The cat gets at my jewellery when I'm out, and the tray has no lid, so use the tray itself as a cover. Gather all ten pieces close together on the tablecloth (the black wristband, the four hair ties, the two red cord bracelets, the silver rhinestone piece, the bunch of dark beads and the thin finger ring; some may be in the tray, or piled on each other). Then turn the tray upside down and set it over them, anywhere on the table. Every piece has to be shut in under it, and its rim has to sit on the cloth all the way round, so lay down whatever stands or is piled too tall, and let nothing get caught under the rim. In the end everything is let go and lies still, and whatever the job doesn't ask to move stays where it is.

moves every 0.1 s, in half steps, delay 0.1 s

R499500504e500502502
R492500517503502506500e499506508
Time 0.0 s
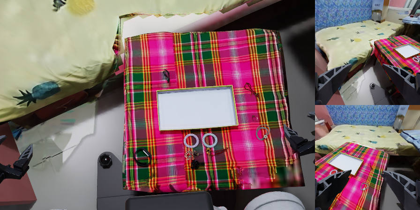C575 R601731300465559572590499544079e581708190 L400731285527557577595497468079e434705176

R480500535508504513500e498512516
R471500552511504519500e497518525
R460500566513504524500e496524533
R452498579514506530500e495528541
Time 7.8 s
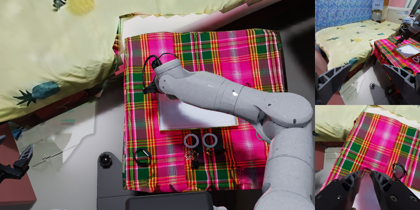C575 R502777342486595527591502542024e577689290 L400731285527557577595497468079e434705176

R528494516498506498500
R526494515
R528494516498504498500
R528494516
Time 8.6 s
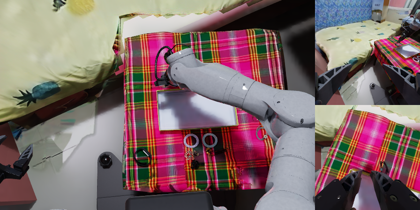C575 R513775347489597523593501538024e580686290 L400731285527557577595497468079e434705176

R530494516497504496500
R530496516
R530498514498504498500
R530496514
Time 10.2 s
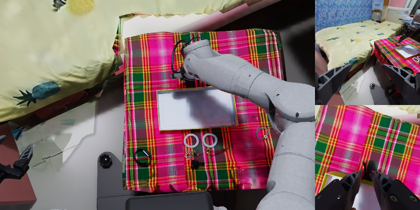C575 R527782353493598520594500533024e580680292 L400731285527557577595497468079e434705176

R528508510
R530508510
R527514508
R527518507
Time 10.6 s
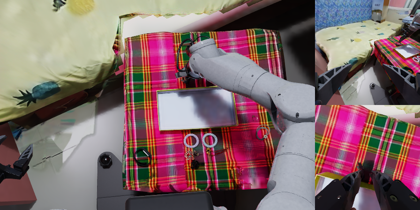C575 R532784355493598520594500533024e581680292 L400731285527557577595497468079e434705176

R518514502
R516516502
R517522504e491498505
R514520502e491496505
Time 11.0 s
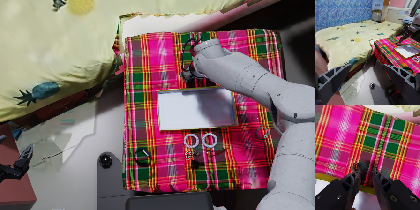C575 R536787356493598520594500533024e581681292 L400731285527557577595497468079e434705176

R513514506
R513514508
R515514504
R514512502
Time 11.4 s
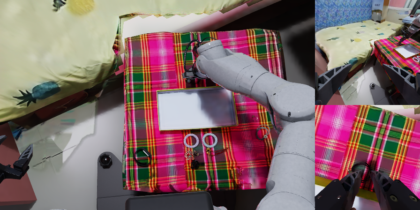C575 R538790357493598520594500533024e580681292 L400731285527557577595497468079e434705176

R508490503
R504472499
R512466498500490500509
R520470497500482502509
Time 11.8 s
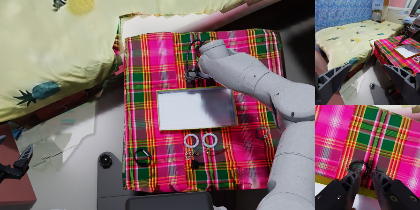C575 R540788357493598519594500535026e582679292 L400731285527557577595497468079e434705176

R531474494500480500505
R531474492500478500500
R518482496502488500500
R508492501e503484504
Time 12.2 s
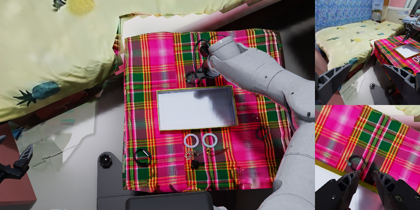C575 R545783355490598518588500547033e587674291 L400731285527557577595497468079e434705176

Re495490507
hold
hold
hold
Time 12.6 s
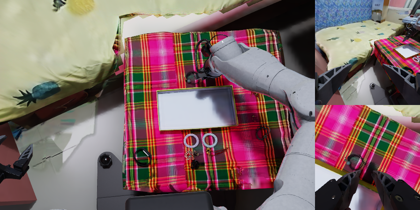C575 R546782355490598519588500548033e588672291 L400731285527557577595497468079e434705176

hold
R508502503e502498500
R541506509506496499500e513492494
R589512514512490496500e531484488
R626514504509484495500e544478480
R646516487507478495500e549474473
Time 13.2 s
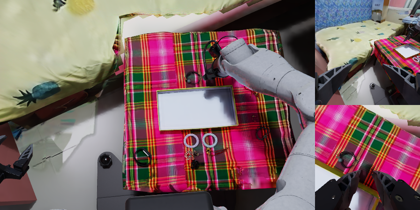C575 R556784357488597523584498554033e592670290 L400731285527557577595497468079e434705176

R655514465501474496500e552472469
R653516437493472495500e550474467
R635512426491474495500e544478468
R607508425489480495500e535482471
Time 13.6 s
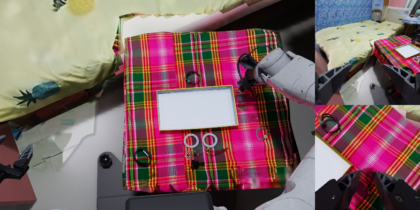C575 R584787348484597519571497570033e601666284 L400731285527557577595497468079e434705176

R566504449492488497500e520488483
R525502478e507496493
R508500497
hold
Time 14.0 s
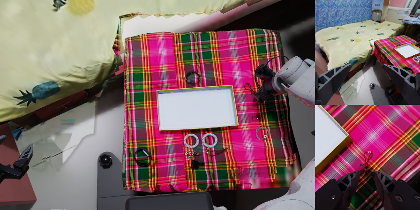C575 R595788339484598514565500576033e605664281 L400731285527557577595497468079e434705176

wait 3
R502502500
R500506500
R498508500
R498508500
R498508500
